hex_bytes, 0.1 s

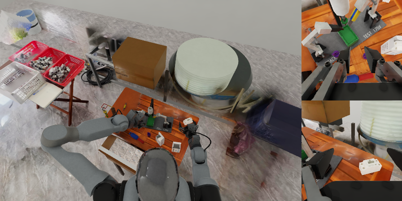R 238 1194 645, -12 26 96, 99 -1 12, 98. L -77 1162 616, 43 80 42, 68 2 -74, 30. Camera 1338, -2 82 57, 100 2 0

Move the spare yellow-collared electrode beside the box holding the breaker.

8008008008008008000008017A37F681B7E17FBB28
